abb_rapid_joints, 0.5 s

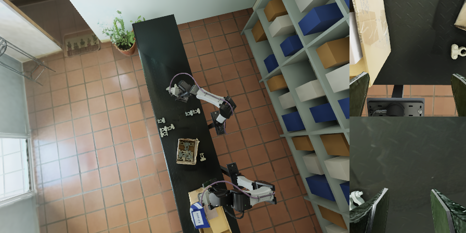R joints -49 97 74 -41 -15 -26, 271 -493 122, 48 -15 -86, -32 -95 -1, 43. L joints -14 85 112 -86 -8 -11, 277 175 329, 52 1 -85, -1 -100 -1, 87. Camera 411 -145 1331, -4 -17 -98, -97 25 0
T_ROB_R: MoveAbsJ [-49.0,96.5,73.7,-41.0,-15.0,-26.0], vmax, fine, tool0;
T_ROB_R: g_MoveTo 43.4;
T_ROB_L: MoveAbsJ [-14.3,84.8,112.0,-86.4,-7.6,-11.2], vmax, fine, tool0;
T_ROB_L: g_MoveTo 87.0;

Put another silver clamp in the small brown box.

T_ROB_R: MoveAbsJ [-58.7,110.4,84.8,-38.7,-22.6,-37.7], vmax, fine, tool0;
T_ROB_R: g_MoveTo 48.8;
